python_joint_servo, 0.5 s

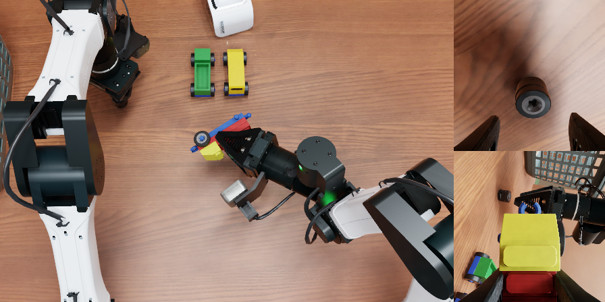R joints 32 110 29 67 -24 -102, 326 40 115, 53 83 -18, 0 21 98, 31. L joints 0 137 116 -70 0 30, 455 242 56, -1 0 -100, -53 -85 1, 45. Camera 24 60 916, 33 -3 -94, -4 -100 2
right.servo_j([0.554, 1.914, 0.499, 1.173, -0.421, -1.775])
right.gripper.move(0.031)
left.servo_j([0.008, 2.386, 2.016, -1.225, -0.007, 0.516])
left.gripper.move(0.045)

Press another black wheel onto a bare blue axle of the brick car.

right.gripper.move(0.000)
left.servo_j([0.006, 2.390, 1.989, -1.200, -0.012, 0.515])
